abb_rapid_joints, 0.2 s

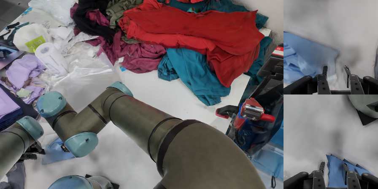R joints 151 -56 91 -126 -82 -1, 167 385 23, -13 6 -99, -88 45 15, 35. L joints 147 -98 147 -138 -99 12, 80 564 25, 10 -10 -99, -71 69 -14, 34. Camera 76 0 756, 43 26 -86, 29 -95 -15
T_ROB_R: MoveAbsJ [150.7,-55.7,91.3,-125.6,-82.0,-1.2], vmax, fine, tool0;
T_ROB_R: g_MoveTo 34.7;
T_ROB_L: MoveAbsJ [146.8,-97.7,147.0,-138.1,-98.8,11.7], vmax, fine, tool0;
T_ROB_L: g_MoveTo 34.0;

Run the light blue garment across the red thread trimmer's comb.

T_ROB_R: MoveAbsJ [150.7,-55.5,91.4,-125.9,-82.0,-1.2], vmax, fine, tool0;
T_ROB_R: g_MoveTo 33.8;
T_ROB_L: MoveAbsJ [146.8,-97.3,147.2,-138.6,-98.8,11.8], vmax, fine, tool0;
T_ROB_L: g_MoveTo 34.1;
